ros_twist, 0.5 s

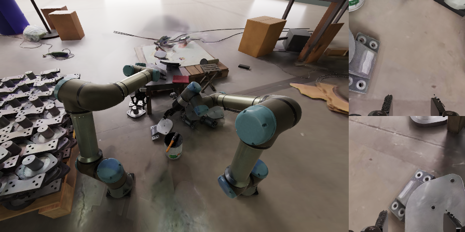R 393 88 219, 9 54 -84, 74 -60 -31, 64. L 484 300 218, -47 9 -88, -35 90 28, 45. Camera -340 57 954, 71 -1 -71, -2 -100 0

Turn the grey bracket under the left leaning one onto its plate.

right_twist: {linear: {x: -0.016, y: -0.100, z: -0.092}, angular: {x: 0.75, y: 0.54, z: -0.55}}
right_gripper: {position: 0.052}
left_twist: {linear: {x: -0.006, y: -0.127, z: 0.017}, angular: {x: -0.07, y: 0.15, z: -0.25}}
left_gripper: {position: 0.046}
